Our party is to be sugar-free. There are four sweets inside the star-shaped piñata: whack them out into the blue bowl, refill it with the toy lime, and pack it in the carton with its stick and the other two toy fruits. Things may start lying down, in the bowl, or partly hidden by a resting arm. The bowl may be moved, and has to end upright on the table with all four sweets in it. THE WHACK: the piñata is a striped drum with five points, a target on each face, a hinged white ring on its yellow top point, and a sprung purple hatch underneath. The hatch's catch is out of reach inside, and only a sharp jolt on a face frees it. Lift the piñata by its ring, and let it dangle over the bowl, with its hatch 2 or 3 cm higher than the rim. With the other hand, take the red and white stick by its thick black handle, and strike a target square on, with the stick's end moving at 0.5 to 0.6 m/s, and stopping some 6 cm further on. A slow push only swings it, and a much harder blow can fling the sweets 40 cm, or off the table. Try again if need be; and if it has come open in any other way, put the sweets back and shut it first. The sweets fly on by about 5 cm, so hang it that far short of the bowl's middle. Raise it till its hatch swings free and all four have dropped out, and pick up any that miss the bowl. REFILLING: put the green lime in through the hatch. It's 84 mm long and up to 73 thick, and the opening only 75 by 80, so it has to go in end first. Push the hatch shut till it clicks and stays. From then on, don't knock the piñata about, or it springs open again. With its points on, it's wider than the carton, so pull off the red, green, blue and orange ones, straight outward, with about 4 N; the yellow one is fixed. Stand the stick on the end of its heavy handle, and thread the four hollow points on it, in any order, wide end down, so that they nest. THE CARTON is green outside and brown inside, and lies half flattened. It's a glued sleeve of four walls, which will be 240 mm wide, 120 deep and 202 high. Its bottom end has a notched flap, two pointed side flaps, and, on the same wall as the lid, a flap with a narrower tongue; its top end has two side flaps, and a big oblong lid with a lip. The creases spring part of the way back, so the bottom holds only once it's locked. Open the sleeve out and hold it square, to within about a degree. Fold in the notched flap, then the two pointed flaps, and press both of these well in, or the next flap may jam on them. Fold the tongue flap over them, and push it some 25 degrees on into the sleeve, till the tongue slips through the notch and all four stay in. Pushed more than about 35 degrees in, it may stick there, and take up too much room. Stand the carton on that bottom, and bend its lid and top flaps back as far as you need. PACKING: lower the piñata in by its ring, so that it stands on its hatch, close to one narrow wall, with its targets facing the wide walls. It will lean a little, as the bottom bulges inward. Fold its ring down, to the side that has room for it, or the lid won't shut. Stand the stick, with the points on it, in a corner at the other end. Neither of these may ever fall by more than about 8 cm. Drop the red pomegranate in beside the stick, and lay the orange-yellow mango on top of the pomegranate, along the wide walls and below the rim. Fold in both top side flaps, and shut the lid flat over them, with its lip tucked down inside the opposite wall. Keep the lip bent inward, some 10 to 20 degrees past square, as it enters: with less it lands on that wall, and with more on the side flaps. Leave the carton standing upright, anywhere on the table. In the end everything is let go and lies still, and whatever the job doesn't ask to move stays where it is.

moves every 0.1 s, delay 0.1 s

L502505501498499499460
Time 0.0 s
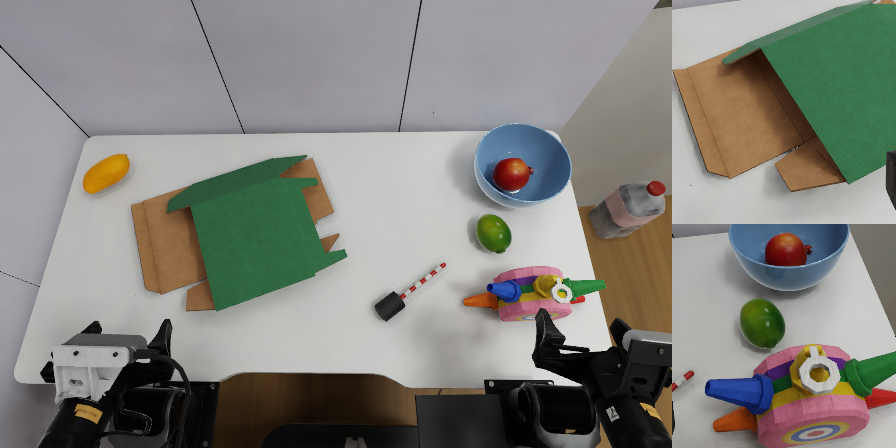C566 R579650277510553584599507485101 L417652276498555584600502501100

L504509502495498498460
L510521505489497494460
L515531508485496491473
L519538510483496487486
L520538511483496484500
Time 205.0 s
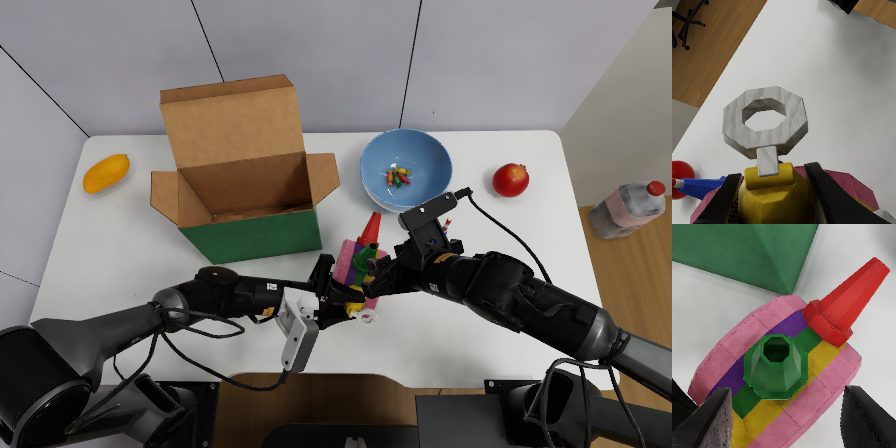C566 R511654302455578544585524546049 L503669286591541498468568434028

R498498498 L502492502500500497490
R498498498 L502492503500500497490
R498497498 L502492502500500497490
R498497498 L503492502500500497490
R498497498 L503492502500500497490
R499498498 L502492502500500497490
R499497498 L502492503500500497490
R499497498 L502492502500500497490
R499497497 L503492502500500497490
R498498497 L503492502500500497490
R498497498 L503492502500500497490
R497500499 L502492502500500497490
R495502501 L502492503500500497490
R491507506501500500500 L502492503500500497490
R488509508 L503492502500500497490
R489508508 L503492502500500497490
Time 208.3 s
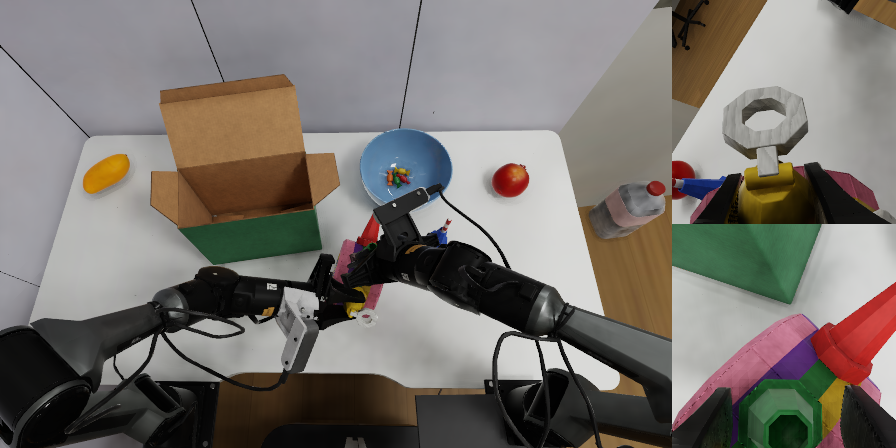C566 R505663307457579543586521547049 L503669286591541498468568434028

L502492502500500497490
L502492503500500497490
L502492503500500497490
L503492502500500497490
L503492501500500497490
R499499500500500500460 L503492502500500497490
R500499500500500499460 L502492503500500497490
R500499500500500499464 L502492503500500497490
R501500500500500499476 L502493502500500497490
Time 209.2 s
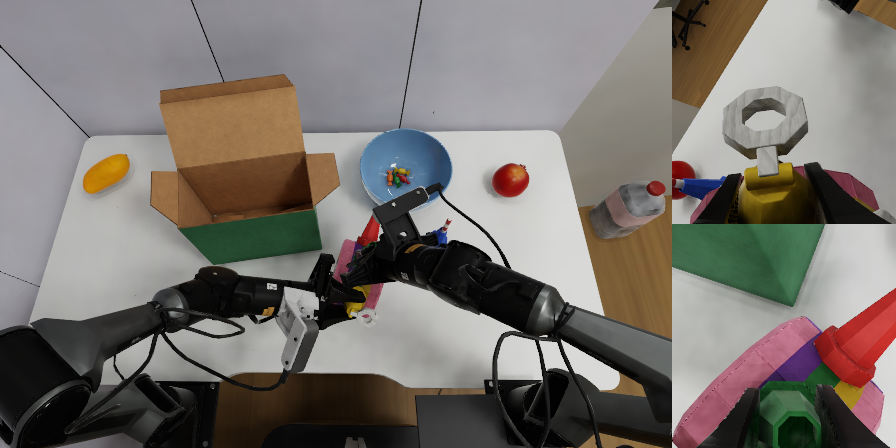C566 R505662307456579543586522547025 L503669286591541498468568434028

R501500500500500499476 L503492501500500497490
R500500500500500499476 L503492501500500497490
L502493502500500497490
L502493502500500497490
L502492502500500497490
L502493502500500497490
L502493502500500497490
L502492502500500497490
L502492502500500497490
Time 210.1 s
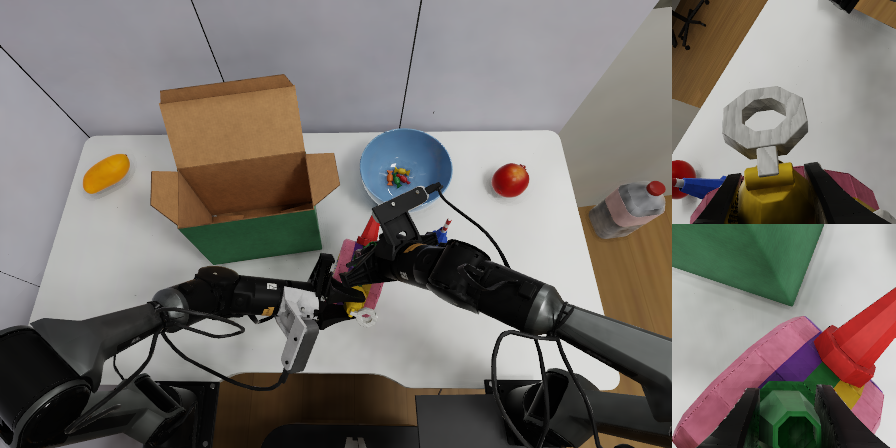C566 R505662307457579543586522547025 L503669286591541498468568434028

L502493502500500497490
L503493502500500497490
R501498500 L503492502500500497490
R501496501 L502493502499500497490
R501491502502501500490 L502493502499500497490
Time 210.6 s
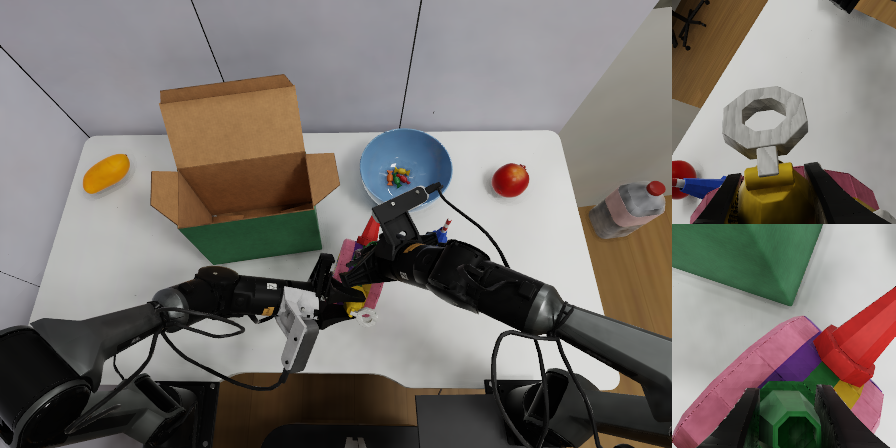C566 R505662307457580543586521547025 L503669286591541498468568434028

R501486502503500500490 L502493502
R501481503504501500490 L502494501
R500477504505501501490 L501495501
R500474505506501502490 L501497501
R499470506507500503490
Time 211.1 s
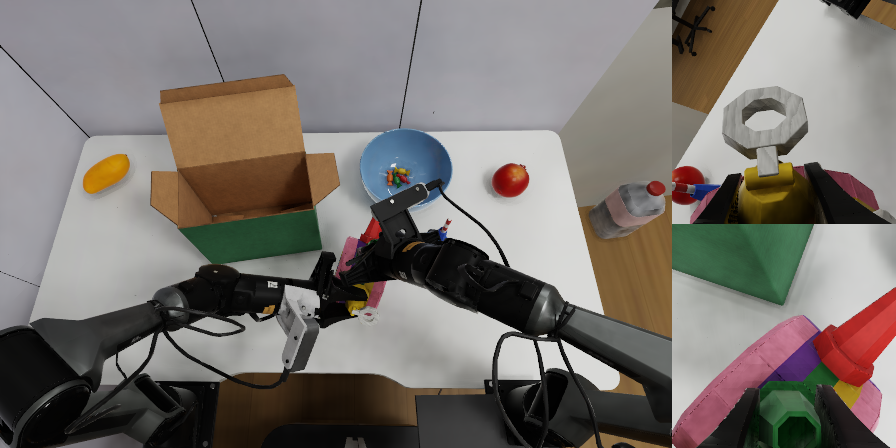C566 R506660308461581544587517546025 L504667287592539497469570435028

R499467507508500504490
R499464507508500504490 L498502500497499500490
R498462507509500505490 L498504500497499501490
R500468506507501503490 L499501499
R502478502505501501490
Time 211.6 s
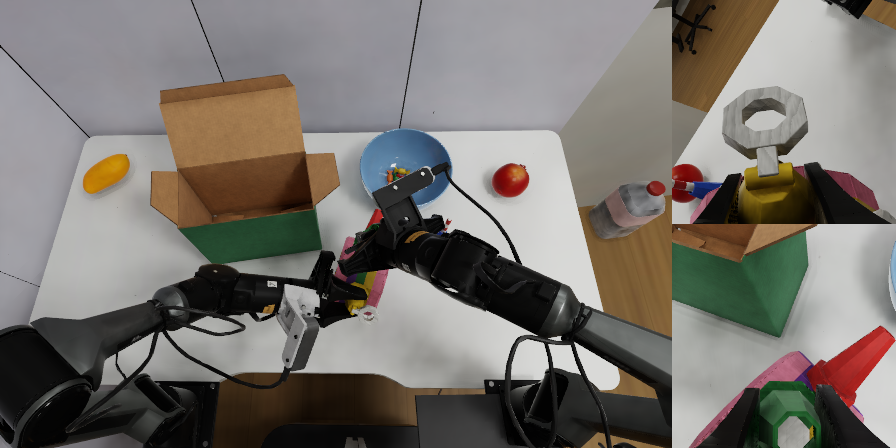C566 R505649311459576551587515547025 L504668287592539498469568434028

R503480501504501500490 L500498500
R503481501504501500490 L500497500
R503480501504501500490 L500497500
R503484501503500500490 L500497500
R502488500 L500497500
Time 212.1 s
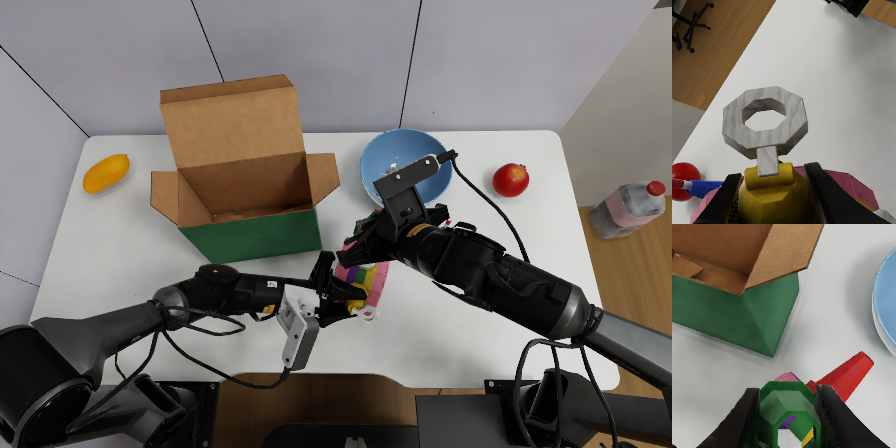C566 R505641312461573556588512546025 L504668287592540498469568434028

R502493499 L500497500
R502496498 L501497499
R502497498 L501497499
R501497498 L501497499
R501497498 L501497499
R501498498 L501497499
R502498498 L501497499
R501498498 L501497500
R501498498 L500498500
R501498498
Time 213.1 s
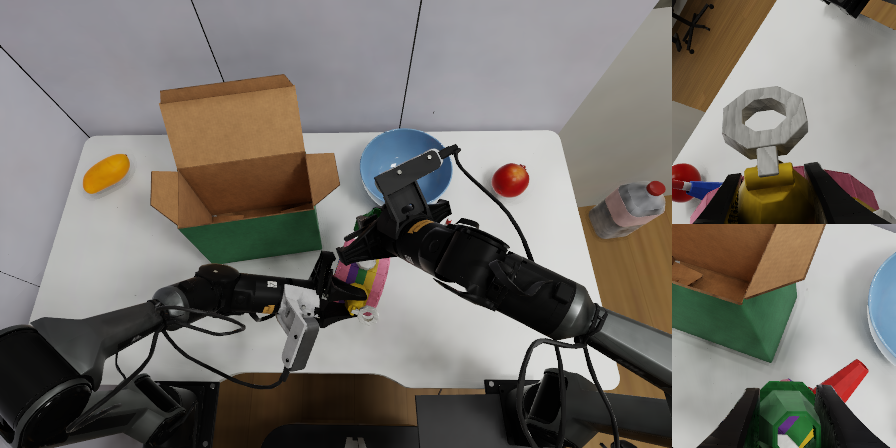C566 R505639313461572557588511546025 L504668287592540497469568434028

R501498498
R501498498
R502498498
R508503501500500499490
R515508504
R525516508499501496490
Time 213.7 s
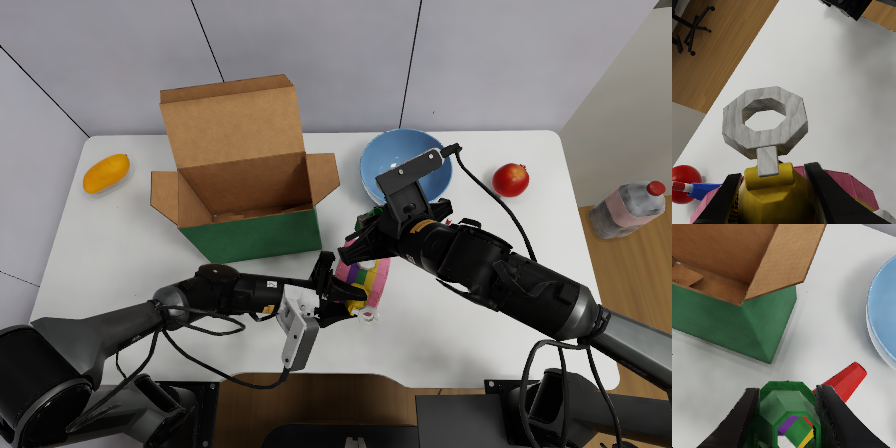C566 R506639313461572558588510547025 L504668287592539497469568434028

R532521512498501495490
R533522513498501495490
R534523513498502496490 L500500499502501500490
R533523513498502497490 L500501498503502500490
R534523514498503497490 L499503497505502500490
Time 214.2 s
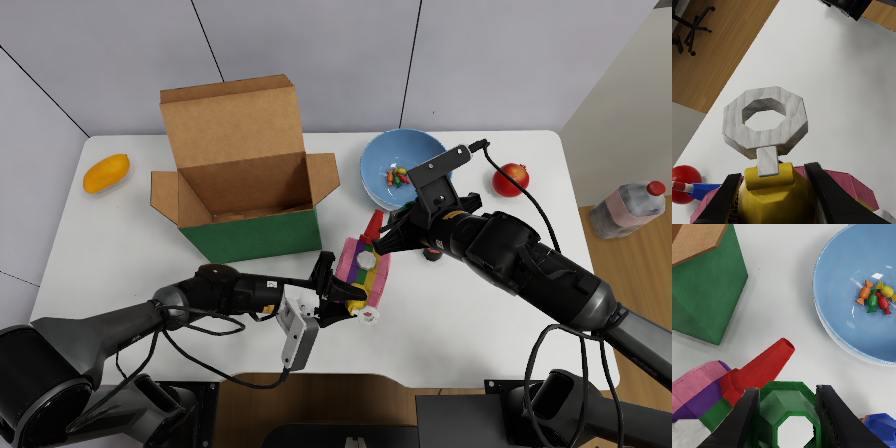C566 R520647318468576557590504544025 L504668287592539497469569434028

R523516510 L499503497504502500490
R523516510499502498490 L498504496506504501490
R527518511498503498490 L498505495508505501490
R533521513498504498490 L498507493511507501490
R523516509498503499490 L498507494509506501490
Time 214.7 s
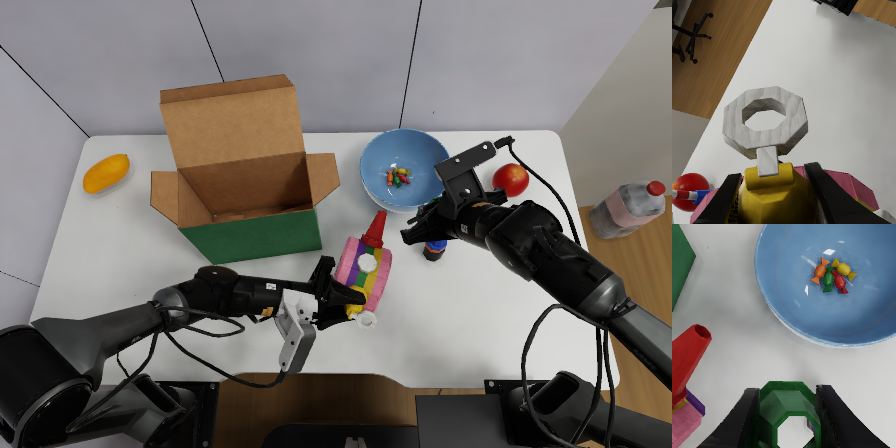C566 R533654324475579556592501540025 L503669285592540496466574442028

R522516509499503499490 L497510491512508501490
R524518511498503499490 L496513489515511502490
R520516508498503499490 L495516486519514502490
R510512504 L495517486520515502490
R503509501 L494517485520515501490
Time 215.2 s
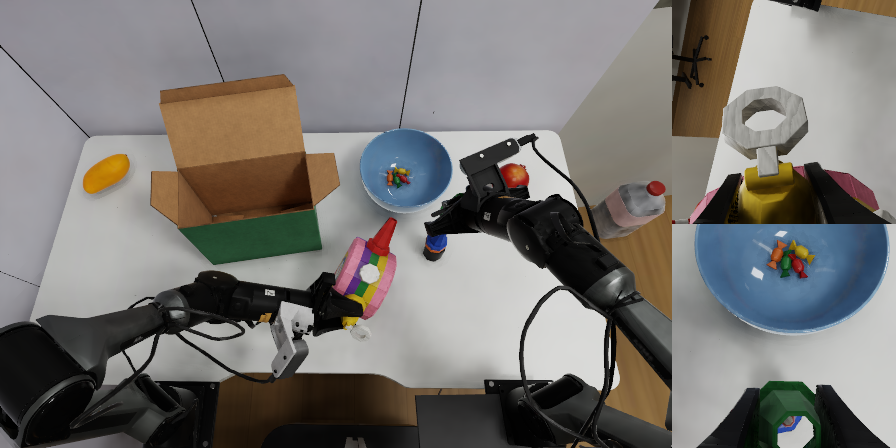C566 R543658327479580556593499536025 L502672282591542492459583464028

R501508501 L494517485520515501490
R500507501 L494517485520515501490
R500507500 L495516486518514501490
R499507500 L496513489514512500490
R499507500 L496511490511510500490
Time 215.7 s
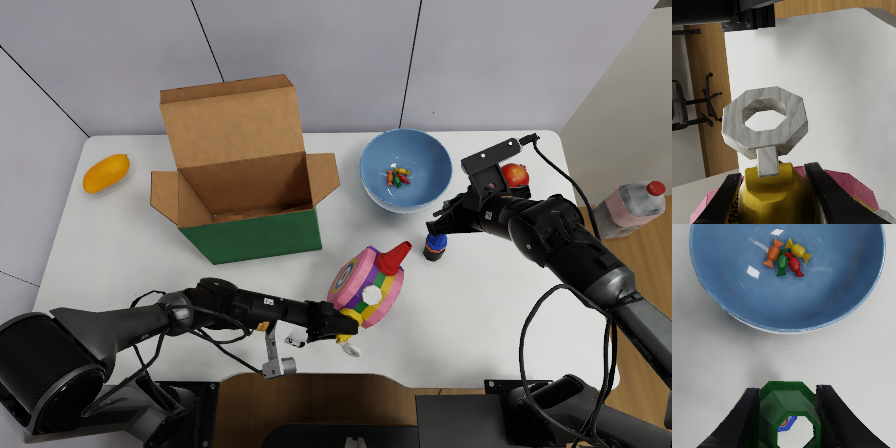C566 R543658328479580556593499536025 L500677277588545487454589496028

R500507500 L497509490509509500490
R499507500 L497509490508508500490
R499507500 L497510491508508500490
R499507500 L497508493505506501490
R499507500 L497507493505506501490
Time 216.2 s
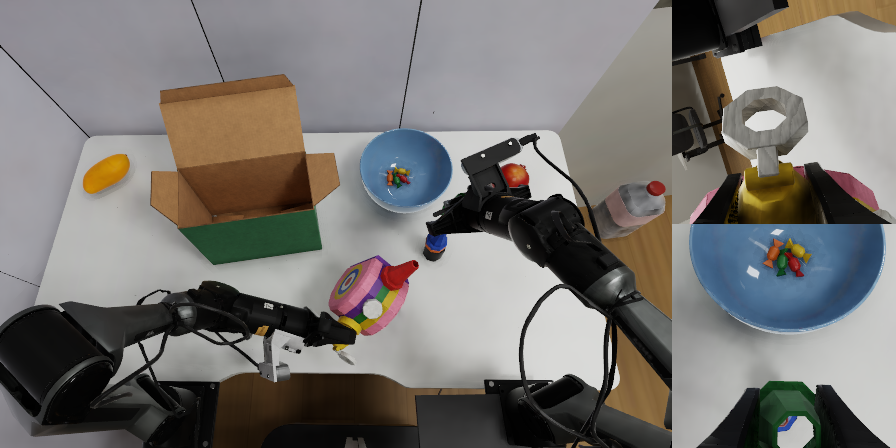C566 R543658328479580556593499536025 L499680274587546483456589513028

R499507500 L497507493505506501490
R500506500 L498507494504505501490
R500503500 L498506495502503501490
L499504496
L499504496
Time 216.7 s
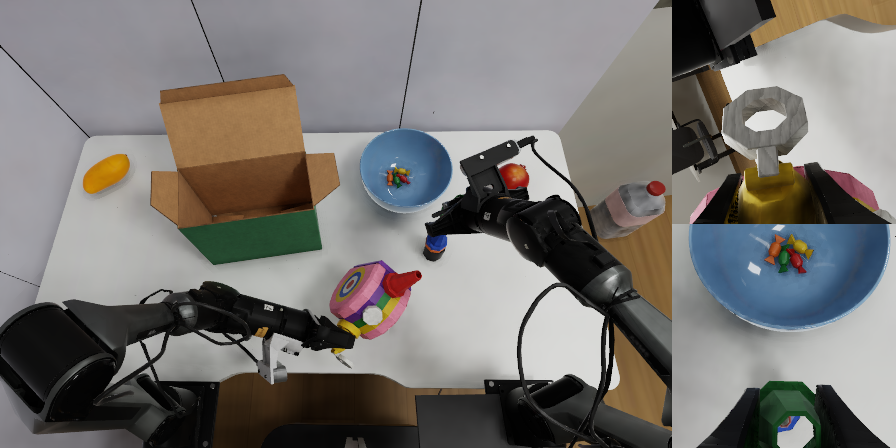C566 R543660328479581555593500536025 L498681273587547482457588520028

L499504497
L499504497
L499503497
L499503497
L499503497
L499503497
L499503497
L500503497
L500503498
L500502498
L500501498
L500501498
L500501498
L500501498
L500501498
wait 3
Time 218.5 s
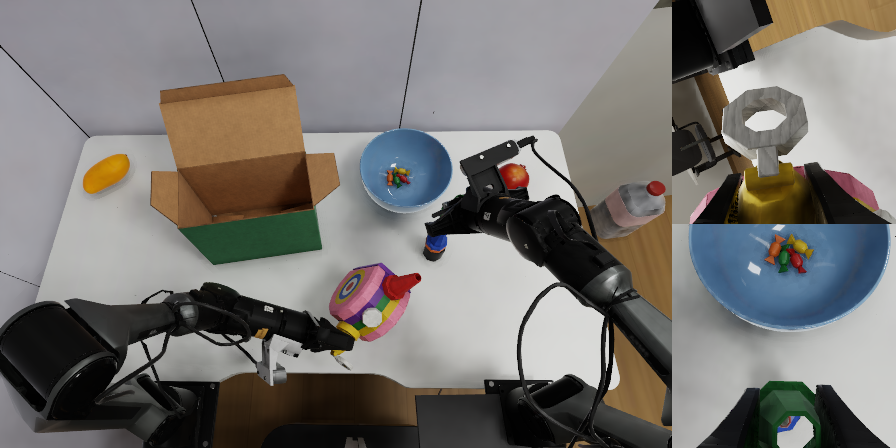C566 R543660328479581555593500536025 L498682272586547481456588520028

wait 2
R500502500
R500504500
R500509500
R500514500
R500519501
R500522501
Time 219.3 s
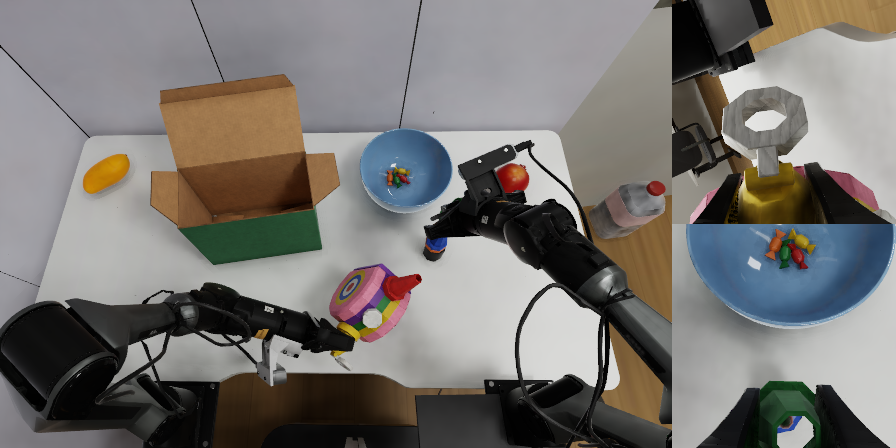C566 R543664327479581555593500536025 L498682272586547481456588520028

R500524501
R500525501
R500525501
R500523502
R500517502
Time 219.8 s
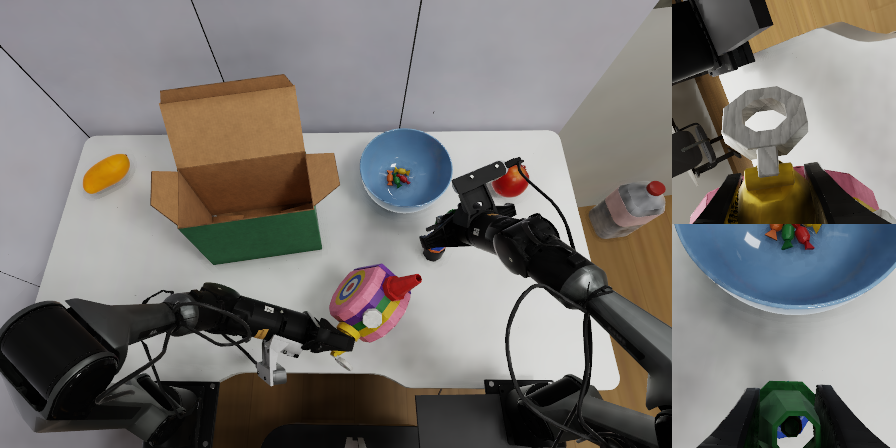C566 R543674327479581554594501535025 L498682272586547481456588520028

R501514502
R501512501
R501511501
R501509501
R501508501
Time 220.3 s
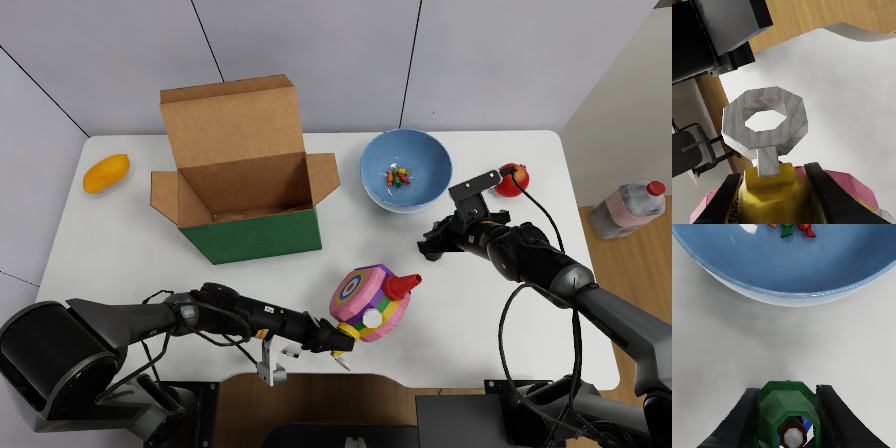C566 R543680327479581555594501535025 L498682272586547481456588520028

R500508501
R500509500
R501507500
R500504500
hold
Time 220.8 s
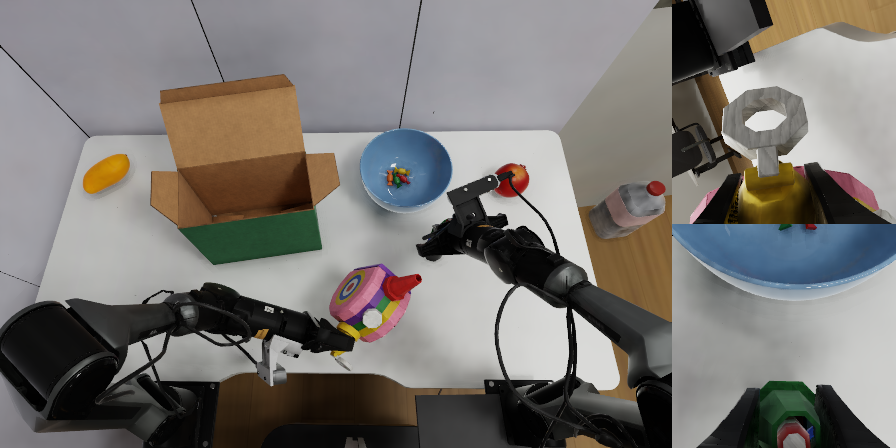C566 R543683327479581555594501535025 L498682272586547481456588520028

hold
hold
hold
R500500500501499499526
R500500500500499500526
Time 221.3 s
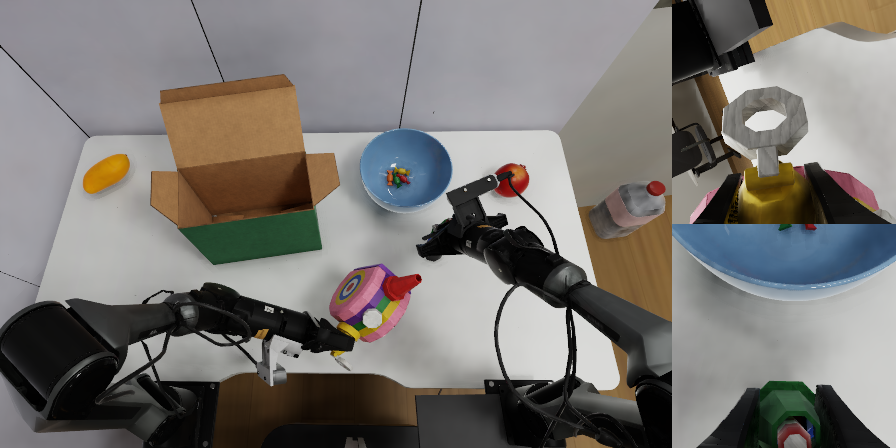C566 R543684328479581555594500535027 L498682272586547481456588520028

R500499499500499500520
hold
R503494493
R506490487
R509482479
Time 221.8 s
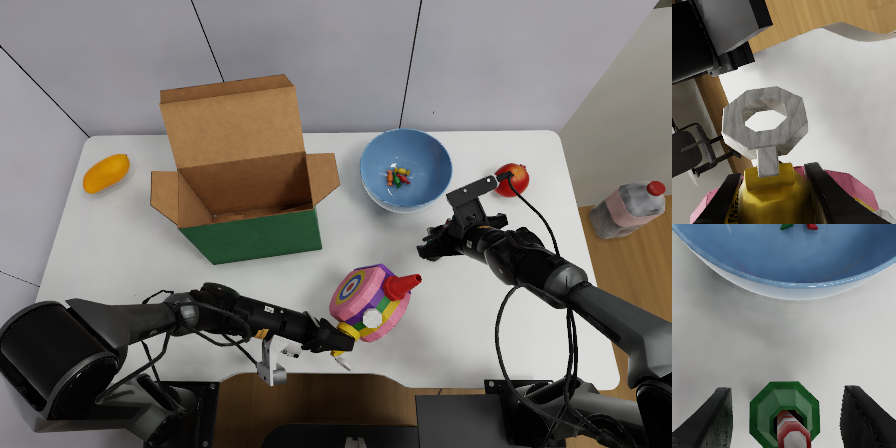C566 R543683327479581555593500536049 L498682272586547481456588520028

R511477474500502501500
R509470478502505505500
R506465482504507508500
R503459489506511512500
R500456493507513515500
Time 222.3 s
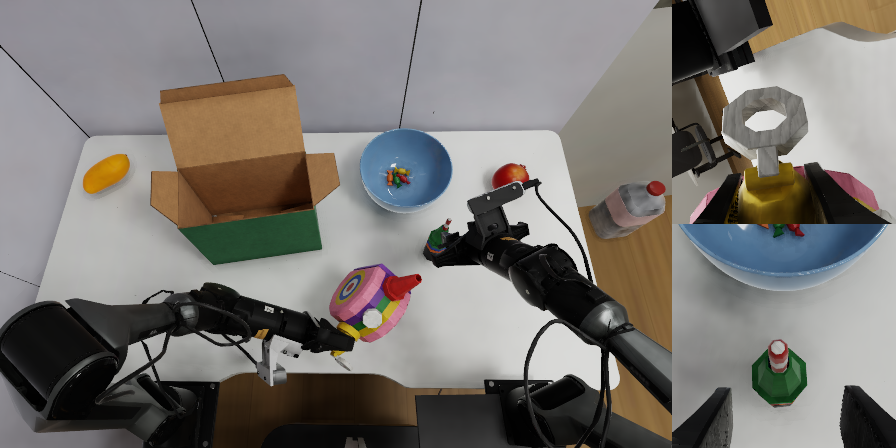C566 R547672320478577560595503531049 L498682272586547481456588520028

R498453495508513517500
R497449496510512518500
R492449489509508520500
R488452482508505521500
R481464473504500520500
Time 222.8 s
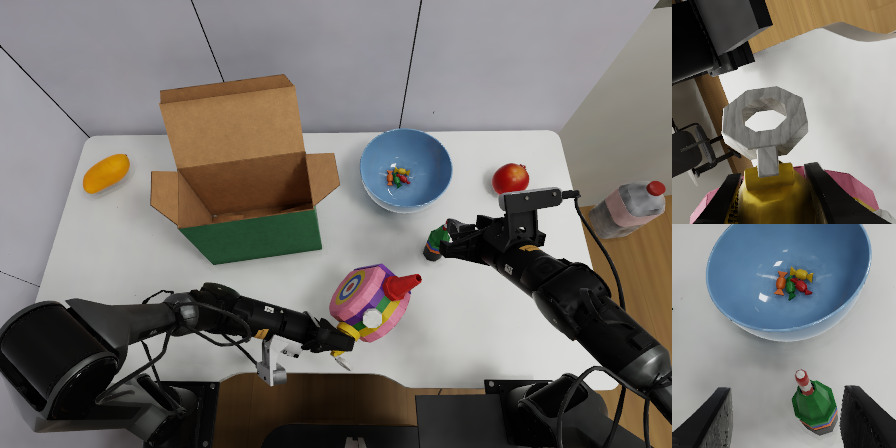C566 R545655317472563572596524517049 L498682272586547481456588520028

R477474467500498519500
R481484470499497515500
R482496469495496512500
R481505467493494510500
R481508466492493509500
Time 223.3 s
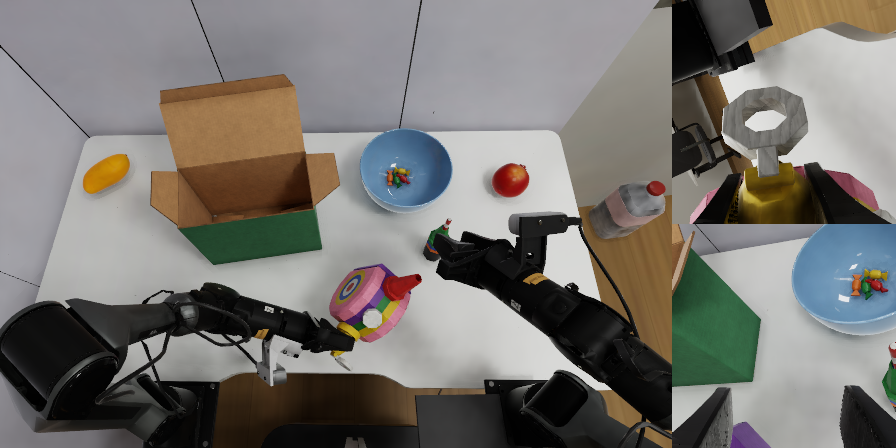C566 R535647306455554571586546520049 L498682272586547481456588520028

R484512470491494507500
R487513475491496504500
R490513480492497502500
R493512484493498501500
R495511487495498500500
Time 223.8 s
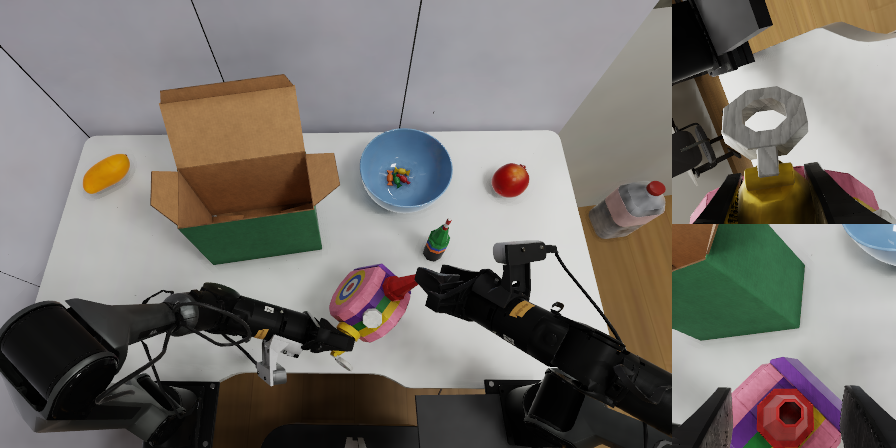C566 R528651294444557561580557520049 L498682272586547481456588520028

R497508490496499500500
R498508493497499499500
R499508494497499498500
R499508494497499498500
R498509494497499498500
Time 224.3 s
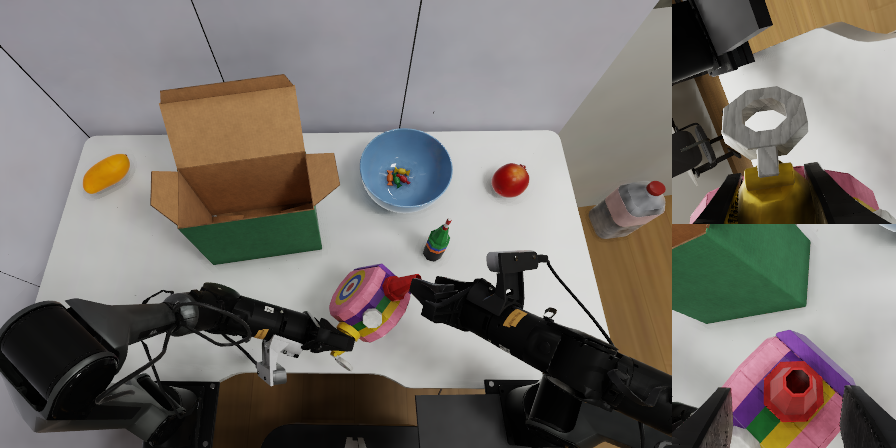C566 R526653291442559557578559519049 L498682272586547481456588520028

R498509494496500498500
R499508495497500498500
R501506497
R502504499
R502503499
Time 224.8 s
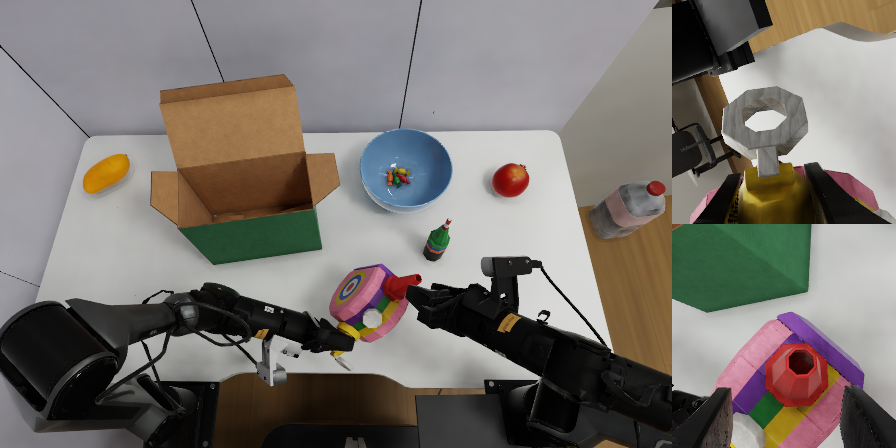C566 R525655289442560554578560517049 L498682272586547481456588520028

R502503499
R502503500
R502503500
R501502499
R501502499
R502502500
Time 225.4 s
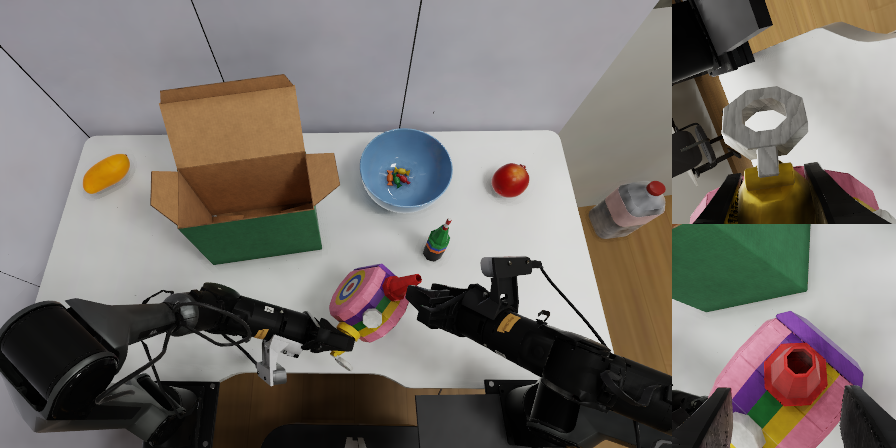C566 R525655289442561554578560517049 L498682272586547481456588520028

R502502500
R502502500
R502502499
R502502499
R500505501
R498507504501499500500
R493512508501499502500
R490513511502498504500
R490510508501498503500
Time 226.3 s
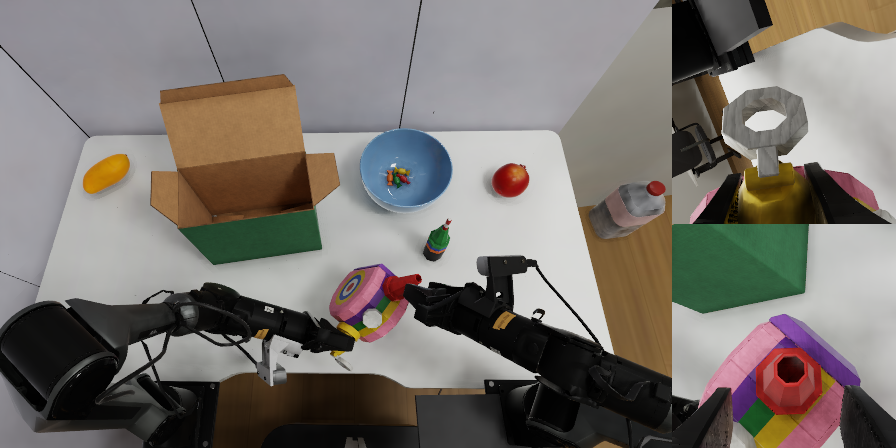C566 R524658291441560555578560517049 L498682272586547481456588520028

R491508507
R493507507499500500500
R494508507
R495507506499500499500
R495506505
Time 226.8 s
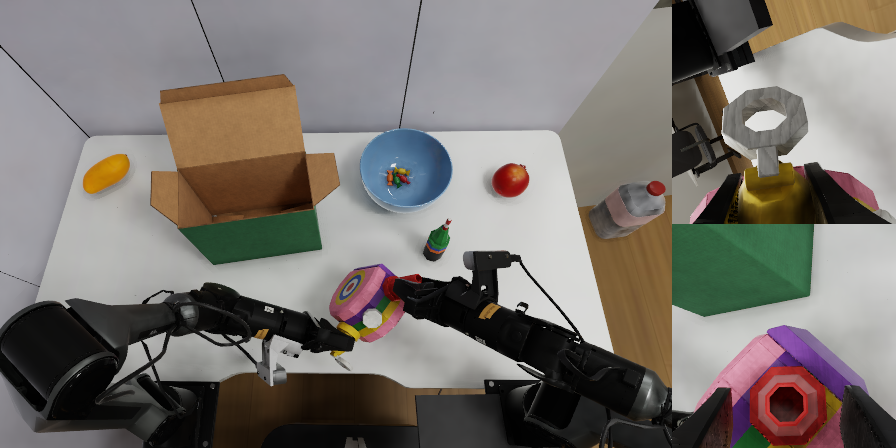C566 R521662294440559554577562517049 L498682272586547481456588520028

R495506505499500498500
R496506505498500497500
R497504505498500497500
R497499504
R497496503
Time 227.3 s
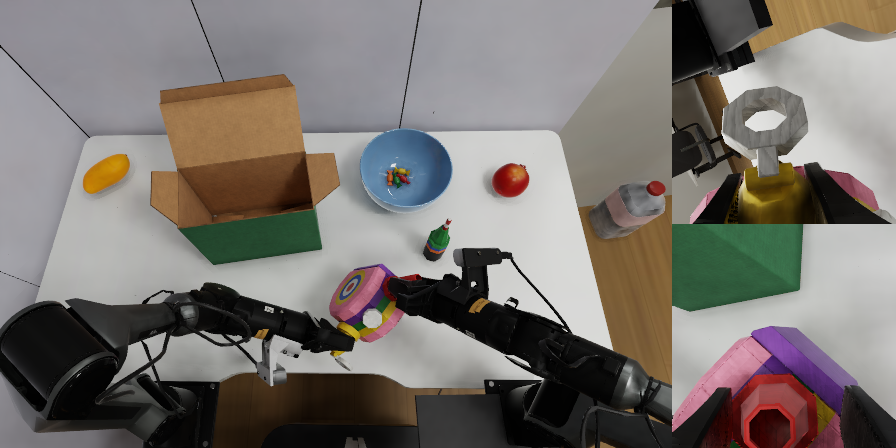C566 R520666295442563552579559516049 L498682272586547481456588520028

R498496502
R499496502
R499496502
R499496502
R499496502
R499496502
R499496502
R499498501
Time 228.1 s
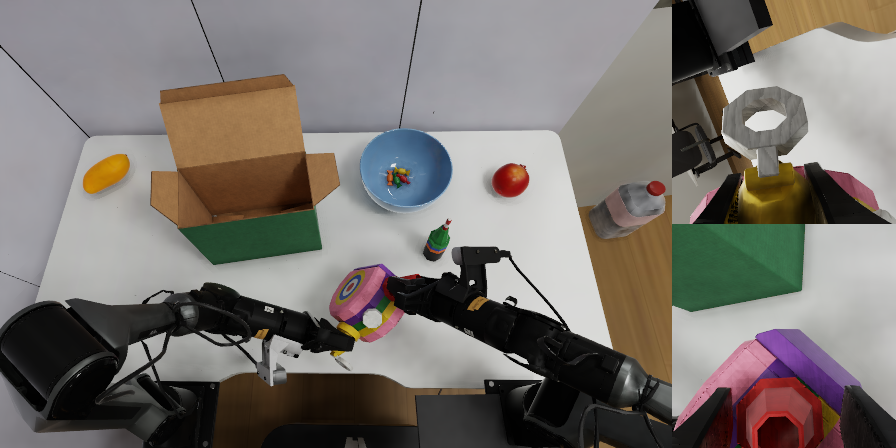C566 R519665296442563552579559516049 L498682272586547481456588520028

hold
hold
hold
R501500500500500499460
R501500500500500499460
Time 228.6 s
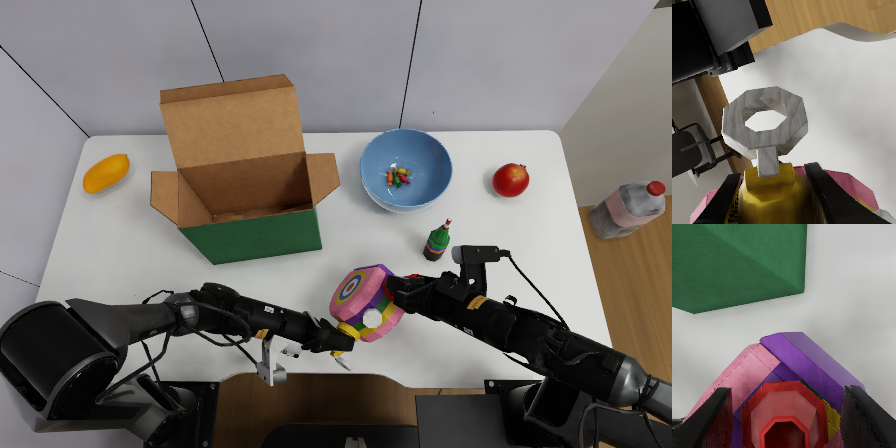C566 R519665296442562552579560516042 L498682272586547481456588520028

R500500500500500500465
R501501499500500499475
R501501499500500499475
R501501499500500500475
R501498500501500499490
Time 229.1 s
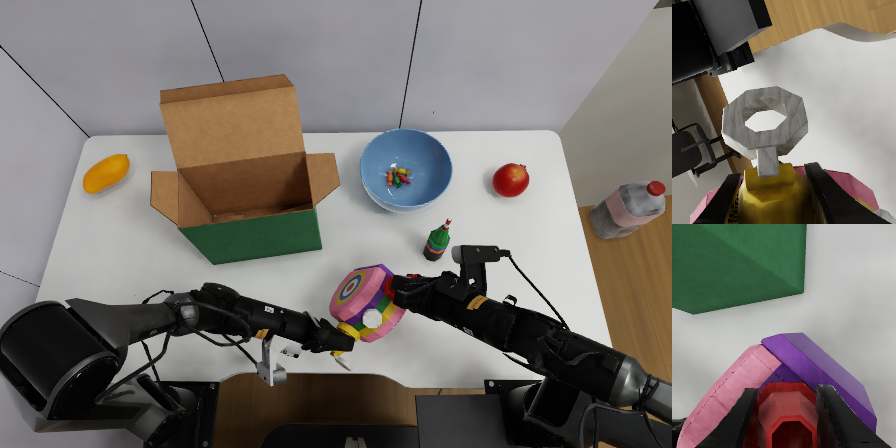C566 R519665296442562552579560516026 L498682272586547481456588520028

R501496500
R502492500502501499490
R503487500503501498490
R504484501503501497490
R505480502504502498490
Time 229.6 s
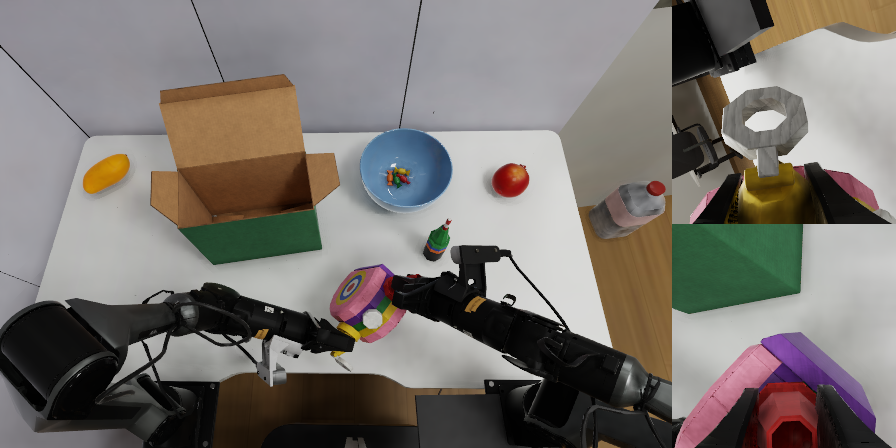C566 R519664296444564553580557515026 L498682272586547480457588521028

R505476503505502499490 L499502501
R506473503506502499490 L499503501
R505471504506502500490 L499503501
R504475501505501499490
R505479500505502498490
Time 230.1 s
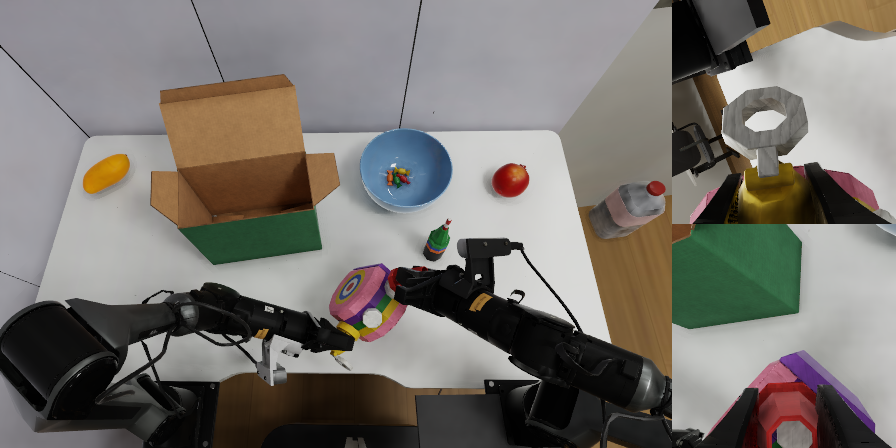C566 R520656297448563557583554516026 L498682272586548481456587520028

R505480500505502498490
R506479501504502498490
R506479501504502499490
R505484500503501499490
R504488500503501499490
